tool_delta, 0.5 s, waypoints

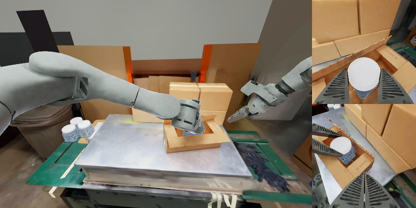R 378 401 525, -42 85 33, 62 0 79, 0. L 197 446 526, 33 69 64, 89 0 -46, 91. Base. Camera 577, -1 50 87, 100 1 0

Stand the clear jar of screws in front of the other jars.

R500500500500500500500 L593498409500503500479 B500500500
